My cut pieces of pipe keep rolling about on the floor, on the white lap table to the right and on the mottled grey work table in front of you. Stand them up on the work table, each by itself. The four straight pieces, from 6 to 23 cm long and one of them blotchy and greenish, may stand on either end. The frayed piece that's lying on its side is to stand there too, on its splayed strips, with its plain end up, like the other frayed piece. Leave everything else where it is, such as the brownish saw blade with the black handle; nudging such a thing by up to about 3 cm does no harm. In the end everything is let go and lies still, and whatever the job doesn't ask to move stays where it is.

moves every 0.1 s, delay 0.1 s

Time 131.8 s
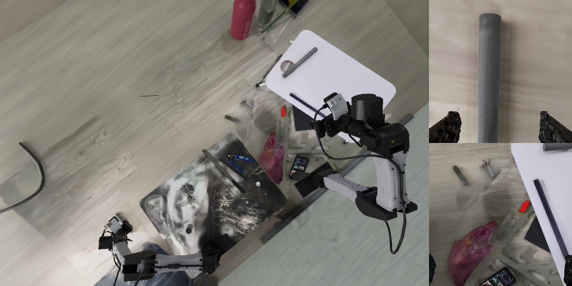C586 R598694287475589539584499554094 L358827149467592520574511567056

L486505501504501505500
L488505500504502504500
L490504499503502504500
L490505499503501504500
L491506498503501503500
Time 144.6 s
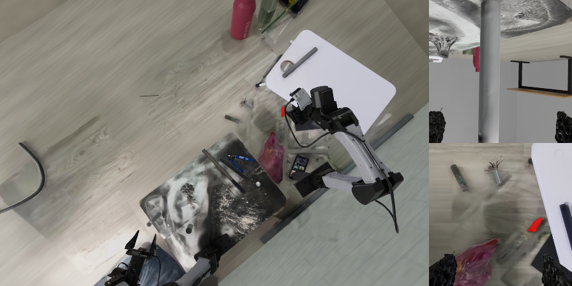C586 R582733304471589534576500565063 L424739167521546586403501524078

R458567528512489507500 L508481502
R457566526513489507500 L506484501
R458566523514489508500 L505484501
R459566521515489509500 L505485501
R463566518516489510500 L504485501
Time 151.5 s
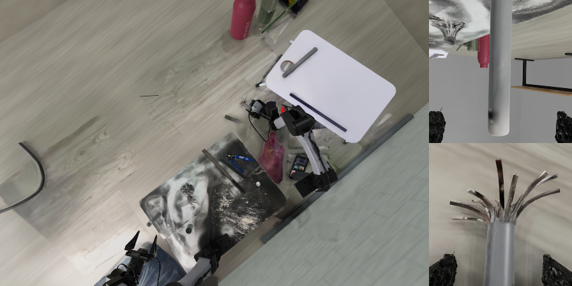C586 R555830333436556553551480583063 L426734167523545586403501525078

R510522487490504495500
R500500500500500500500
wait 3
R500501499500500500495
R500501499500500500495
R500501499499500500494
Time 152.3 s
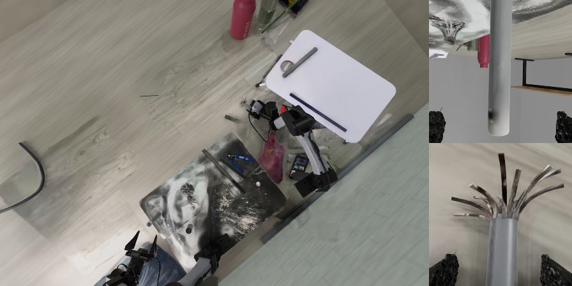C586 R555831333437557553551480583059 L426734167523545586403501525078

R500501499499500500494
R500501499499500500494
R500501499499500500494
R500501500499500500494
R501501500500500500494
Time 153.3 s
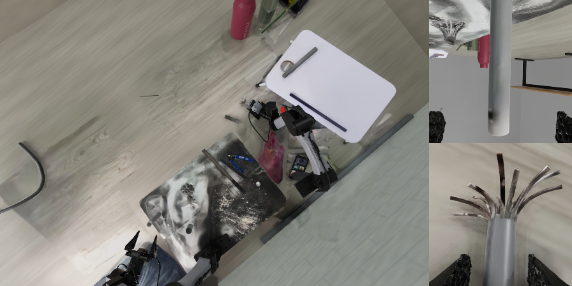C586 R555831333436556552551480584043 L426734167523545586403501525078

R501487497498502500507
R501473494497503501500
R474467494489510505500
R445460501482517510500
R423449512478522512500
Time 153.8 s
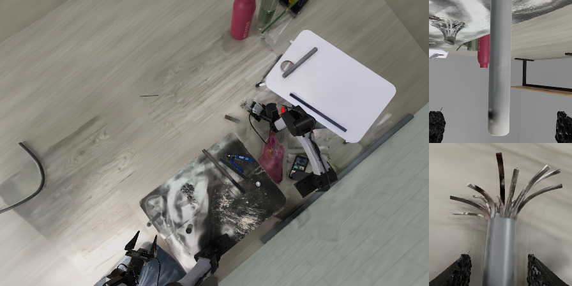C586 R551829328437560550555489583043 L426734167523545586403501525078

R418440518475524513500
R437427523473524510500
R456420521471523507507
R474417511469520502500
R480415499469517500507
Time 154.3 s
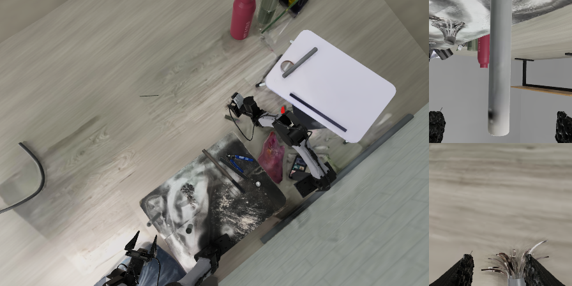C586 R520804333435563543567520571038 L426734167523545586403501525078

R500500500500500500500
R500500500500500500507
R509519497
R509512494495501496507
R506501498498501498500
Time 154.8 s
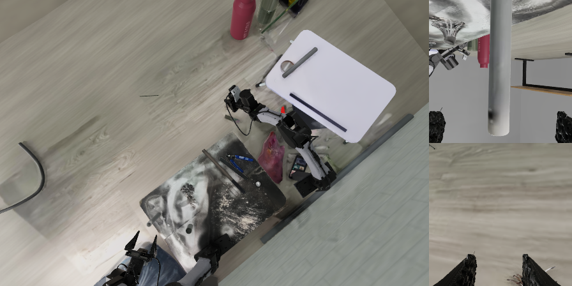C586 R516797335434562542568525569034 L426734167523545586403501525078

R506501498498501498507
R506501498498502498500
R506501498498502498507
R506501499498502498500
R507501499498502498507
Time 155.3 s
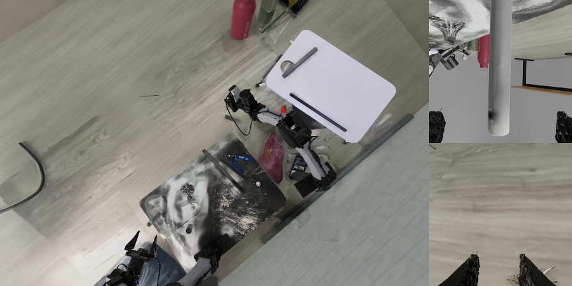C586 R516797334434562542568525569030 L426734167523545586403501525078

R507501499498502498500
R506501499498502498507
R507501499498502498500
R507501499498502498507
R507501499498502498500
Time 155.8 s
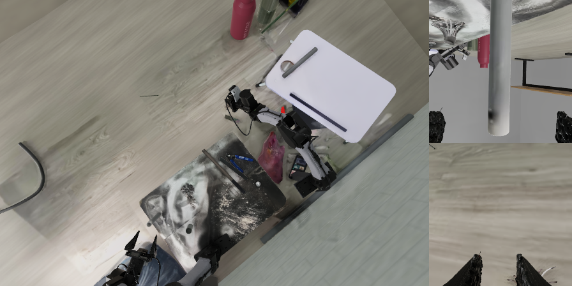C586 R516797334434562542568525569026 L426734167523545586403501525078

R506501499498502498507
R506501499498502498500
R506501498498501498507
R506501499498501498500
R506501498498501498507
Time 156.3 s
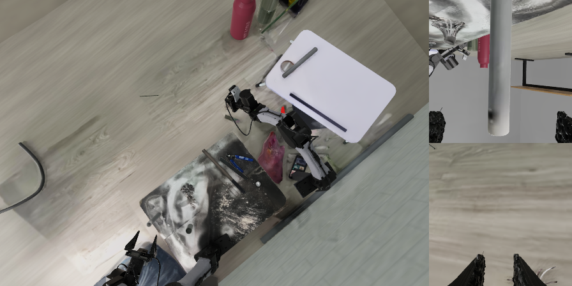C586 R516797334434562542568525569022 L426734167523545586403501525078

R506501498498502498500
R506501498498502498507
R506501498498501498500
R506501499498501498507
R505501499498501498500
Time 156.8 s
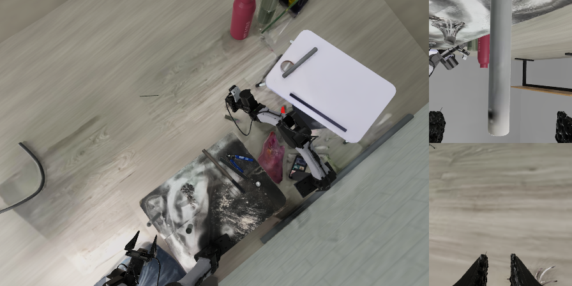C586 R516797334434563542568525569018 L426734167523545586403501525078

R505500499498502498507
R505500499498501498500
R505500499498501498507
R505501499498501498500
R505501499498502498507
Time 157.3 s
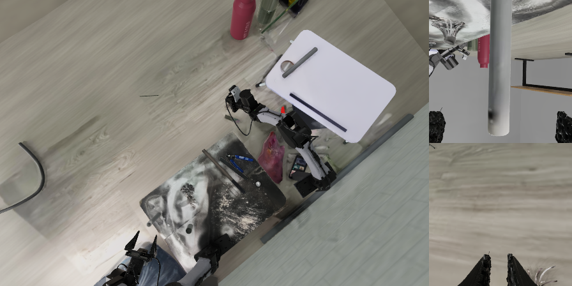C586 R516797334434563542568525569014 L426734167523545586403501525078

R505500499498502498500
R505501499498501498507
R506501499498501498500
R506501499498501498507
R505500499498501498500
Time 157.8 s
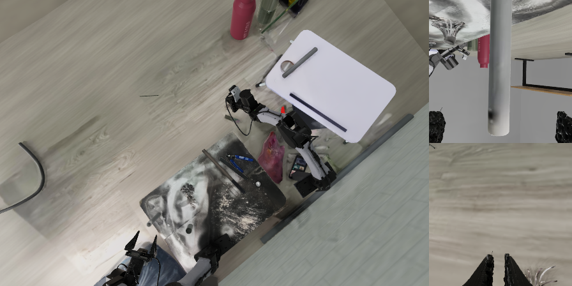C586 R516797334434563542568525569010 L426734167523545586403501525078

R505501499498501498507
R505501499498501498500
R505501499498502498507
R505500499498502498500
R505501499498501498507
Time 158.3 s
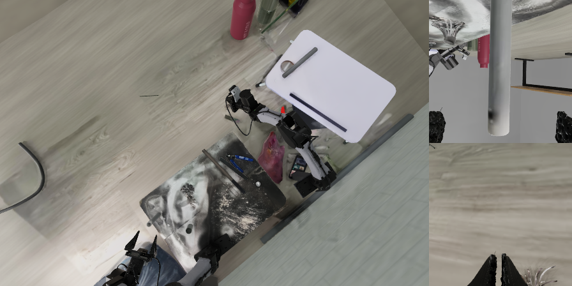C586 R516797334434563542568525569006 L426734167523545586403501525078

R506500499498501498500
R506501499498501498507
R505501499498502498500
R505501499498501498507
R505501499498501498500
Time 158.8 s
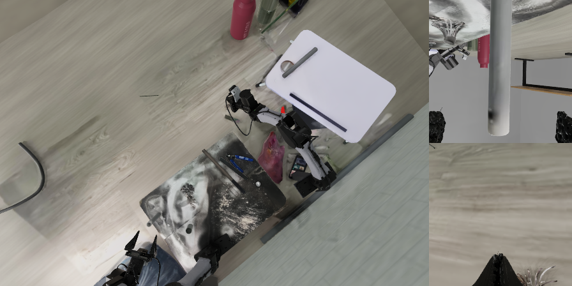C586 R516797334434563542568525569002 L426734167523545586403501525078

R505500499498501498507
R505501499498502498500
R505500499498502498507
R505501499498501498500
R515507500500499496540
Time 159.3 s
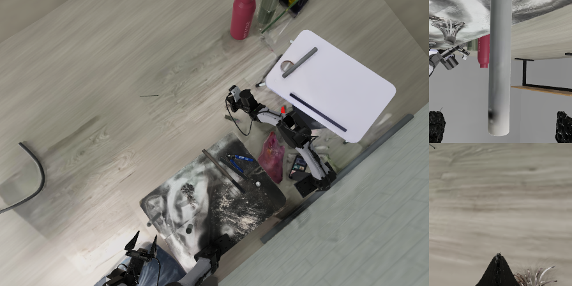C586 R516797334434563542568525569000 L426734167523545586403501525078

R523515500501496493540
R538527490505491488540
R549534481509487484534
R548541472511484482524
R537535473514483484507
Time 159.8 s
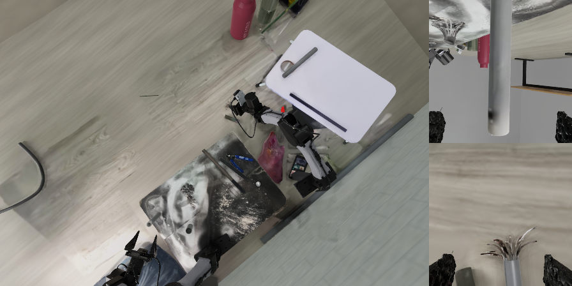C586 R532811327442573536564514575072 L426734167523545586403501525078

R527517493514482492500
R529511508511482497500
R521515514506486499500
R513522513503491500500
R500518505502493500500
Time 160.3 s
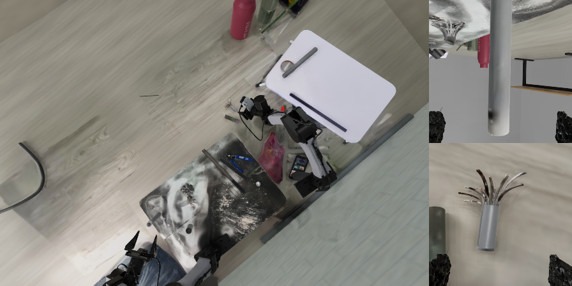C586 R543818329440572535552502585072 L426734167523545586403501525078

R493509497501494500500
R493501496500496500500
R494499498
R495499499
R496500498
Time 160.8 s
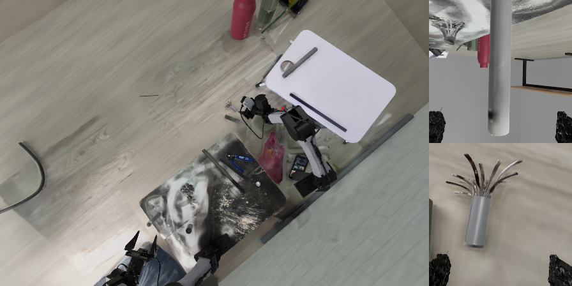C586 R542820328439572533549502587072 L426734167523545586403501525078

R496500498
R496500498
R496500498
R496500498
R497500499
R498501498
R500502498
R501503498
R502503498
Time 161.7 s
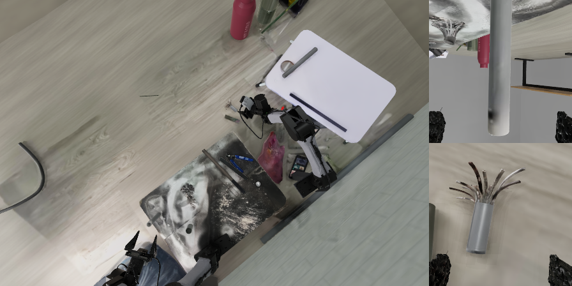C586 R540819328438572533548501588072 L426734167523545586403501525078

R502503498
R502503497
R502503497
R502503497
R502503497
R502503497
R502503498
R502503498
R502503498
R501503498
R501502499
R499504497500501500500
R497506496500502501500
R495508495501503502500
R495509496501505502500
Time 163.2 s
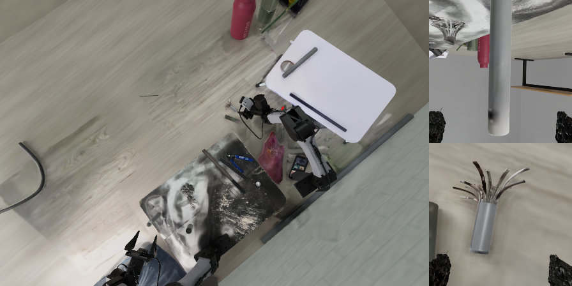C586 R539820327438572532547502588072 L426734167523545586403501525078

R496508498502506503500
R497506501503508503500
R498505504503508503500
R499507505503509503500
R499508505503509503500
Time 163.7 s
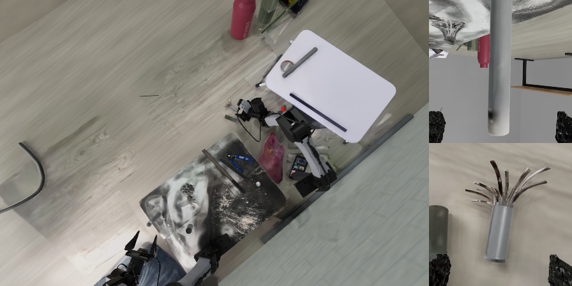C586 R536823325437570533549503587072 L426734167523545586403501525078

R499508506504509503500
R497506508504508503500
R495503510505508504500
R496499512505508504500
R496498513505508504500
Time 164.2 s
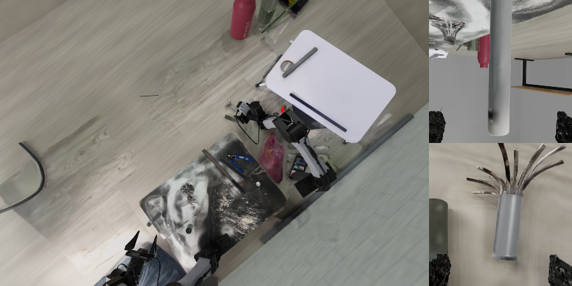C586 R535828323438569536552503585072 L426734167523545586403501525078

R496499513505507504500
R495501513505507503500
R496503512504507503500
R496504511504508503500
R496503511504507503500
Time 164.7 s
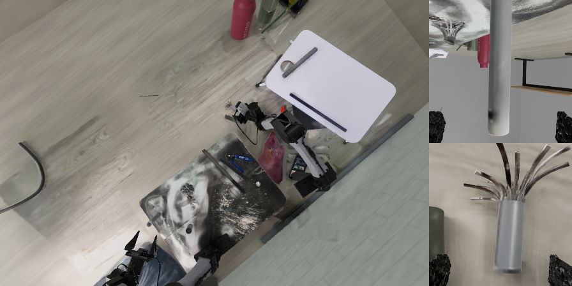C586 R533830324437568538555503584072 L426734167523545586403501525078

R497503512504507503500
R497503512504506502500
R497503512503506502500
R497504511503505502500
R498505510503505501500
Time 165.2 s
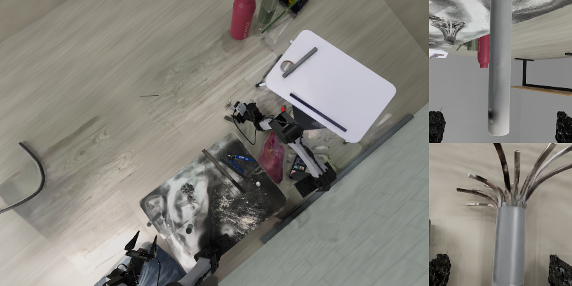C586 R531832325437566541556503583072 L426734167523545586403501525078

R499506509502505501500
R502507506501505500500
R500500500500500500500
R500500500
hold
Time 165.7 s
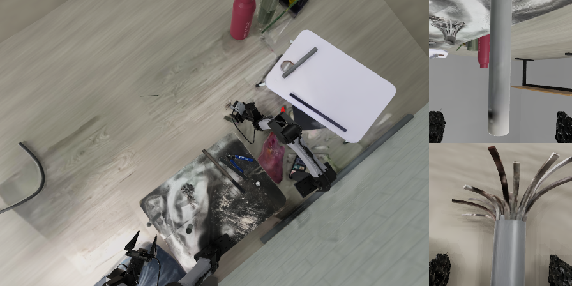C586 R529833327436565542556502583072 L426734167523545586403501525078

hold
R501501501500501500495
R501501501500501500495
R501501501500501500494
R501501501500501500494
R501501501500501500494
R501500501500501500494
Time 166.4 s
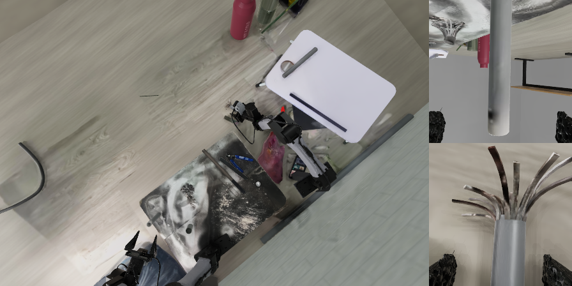C586 R529833327436565542556502583062 L426734167523545586403501525078

R501500501500501500494
R501500501500501500494
R501500501500501500494
R501501501500501500494
R501501501500501500494
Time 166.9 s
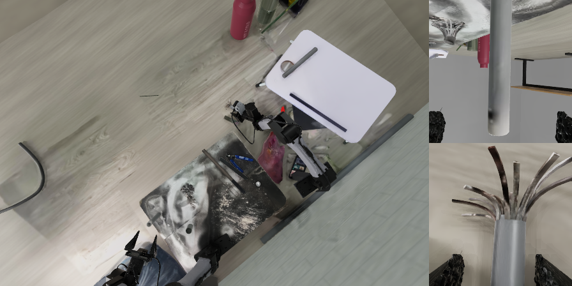C586 R529833327436565542556502583051 L426734167523545586403501525078

R501501501500501500494
R501500501500501500494
R501500501500501500494
R501501501500501500494
R501500501500501500494
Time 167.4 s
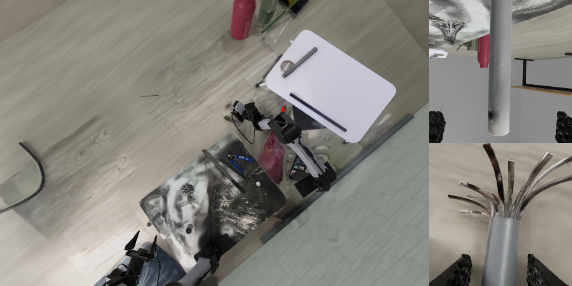C586 R529833327436565542556502583042 L426734167523545586403501525078

R501500501500501500495
R501500501500501500495
R501500501500501500507
hold
hold
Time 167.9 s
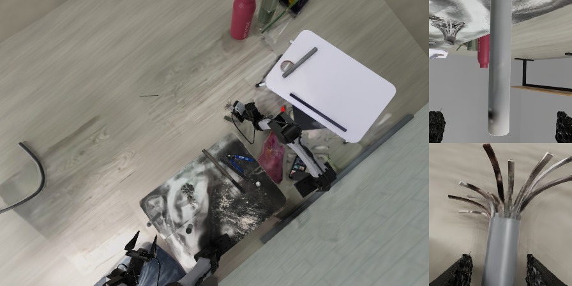C586 R529833327436565542556502583041 L426734167523545586403501525078

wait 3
R503491499
R505481498
R499463503496502500500
R491445511493503500500
R473422522488506501500
R460405528485509502500
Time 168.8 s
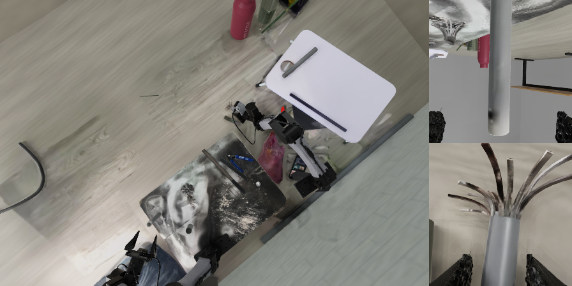C586 R530827326439570537559508580041 L426734167523545586403501525078

R453396517481510501500
R455397500478510500500
R467408471474510496500
R477419453471510494500
R486426440471509492500
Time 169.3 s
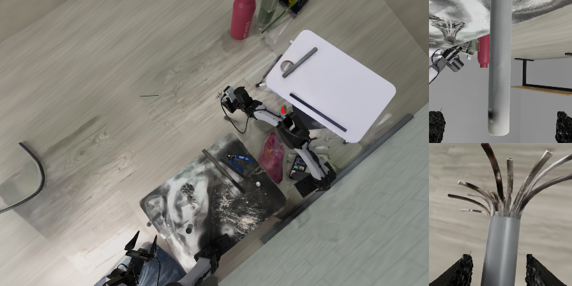C586 R511793327441576526566527570041 L426734167523545586403501525078

R489425436473509492500
R492421435475509493500
R493415436477510495500
R496414435478510496500
R498414433478510496500
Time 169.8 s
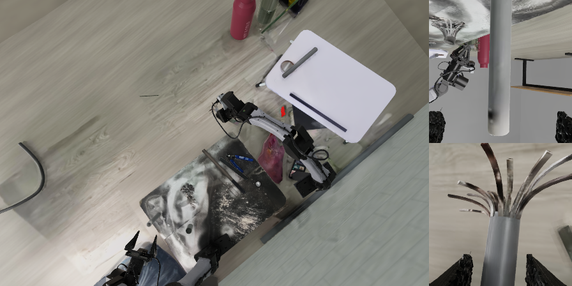C586 R504771302451587507575539553040 L426734167523545586403501525078

R500418427478509496500
R502422422477509495500
R506430415475508494500
R508434412474508493500
R512442408473508491500
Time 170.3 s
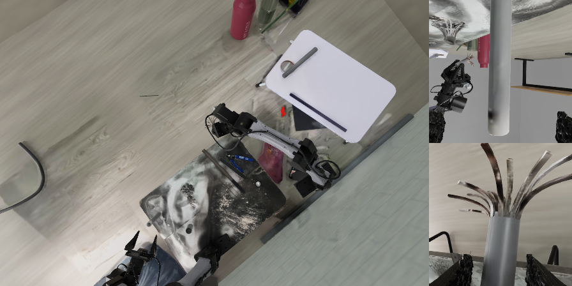C586 R500750274457590489583544535040 L426734167523545586403501525078

R514447407473508489500
R516453404473508488500
R517458403472508486500
R518464403472508484500
R517467404472508484500
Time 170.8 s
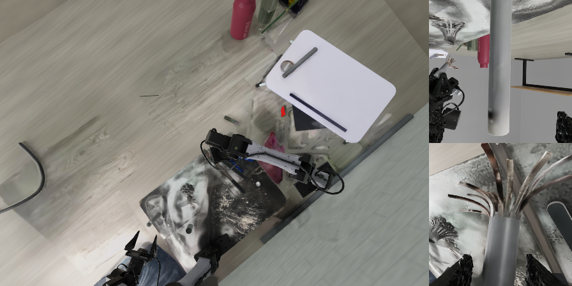C586 R500741239469589466591538517040 L426734167523545586403501525078

R518475405471507482500
R518483405470507479500
R517489406470507477500
R515496406469506475500
R514508414471505474500
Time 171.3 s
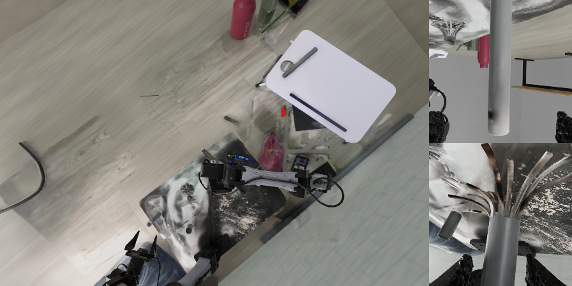C586 R502737202483579441597523503040 L426734167523545586403501525078

R514516422473505473500
R511519446479504479500
R507520466484504486500
R505514484489503491500
R503508494492503494500
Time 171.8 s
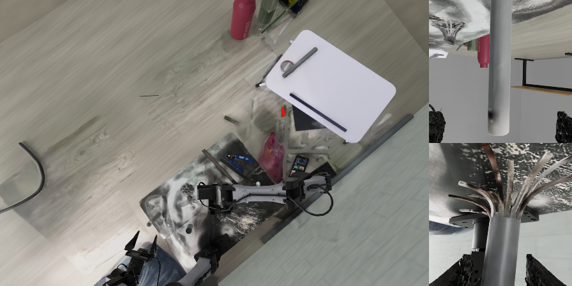C586 R505746181498568426600501498040 L426734167523545586403501525078

R502501497494502496500
R505500498495501496500
R506500498495501496500
R507500498495500496500
R507500498495500496500
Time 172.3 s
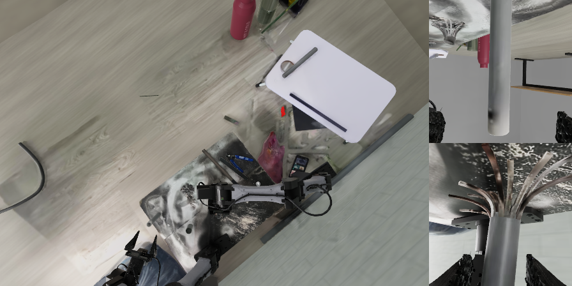C586 R504746180496567426600501496040 L426734167523545586403501525078

R507499498495500496500
R507499498495500496500
R507499499495500496500
R507499499496500496500
R506499499497500496500
R506500500497500496500
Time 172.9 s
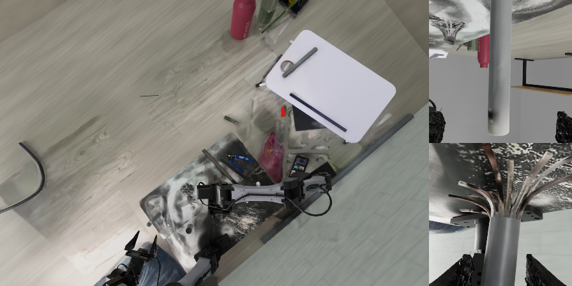C586 R504746180497566425600501497040 L426734167523545586403501525078

R506500500497500496500
R506500500497500496500
R506500500497500496500
R506500500497500496500
R506501501498501496500
R506502501499501496500
R505502501499500497500
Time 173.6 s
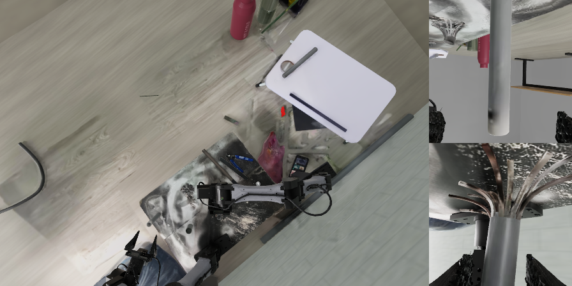C586 R505746179497564423600500496040 L426734167523545586403501525078

R504500501
R503500501
R503500501
R504501501
R504501501
R504504501
R504507501
R504510501
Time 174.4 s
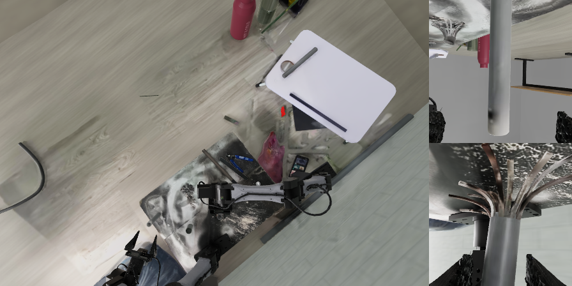C586 R505746179498563423600498496040 L426734167523545586403501525078

R502510501501500499500
R500510501
R498508501
R498510501
R498511501
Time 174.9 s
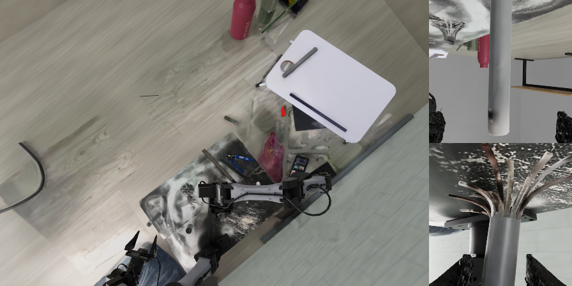C586 R506749179500563423600496496040 L426734167523545586403501525078

R498512501501501501500
R498512501
R497512501
R496508501
R497509502502500501500
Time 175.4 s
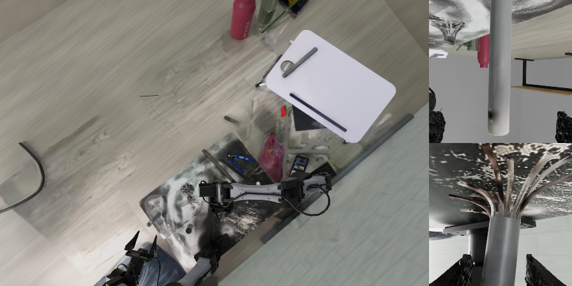C586 R507752179500563422600495496040 L426734167523545586403501525078

R500500500500500500500
hold
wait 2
R500500500500500500538
R500500500500500500538
R500500500500500500520
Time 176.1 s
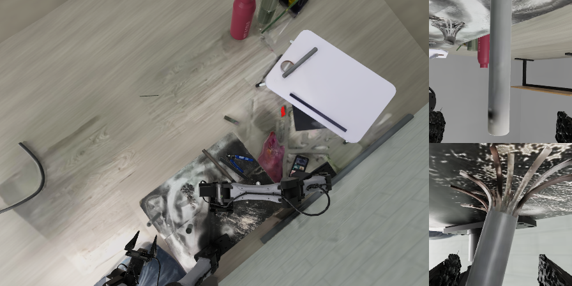C586 R507752179500563422600495496077 L426734167523545586403501525078

hold
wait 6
R499489509501500501500
R499477518
R501466542506500505500
R505460561511499509500
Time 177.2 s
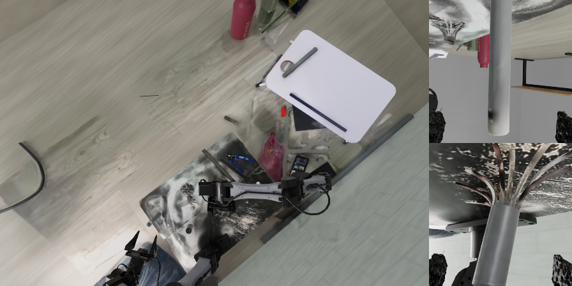C586 R505747183498563422600497495077 L426734167523545586403501525078

R515470578517497511500
R521474585523495514500
R523475586526493518500
R525477584528491520500
R525484584529490519500
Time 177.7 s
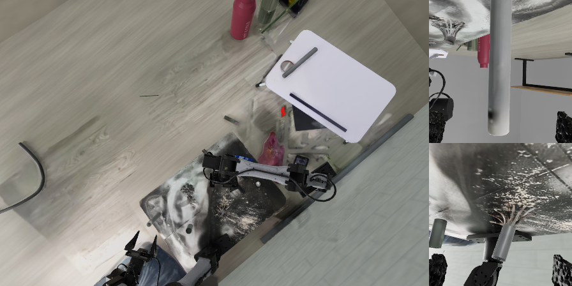C586 R509744216487576436599512494077 L426734167523545586403501525078

R523491586530489519500
R519496588531489519500
R515496590532488520500
R512495591534488521500
R510494592535488522500
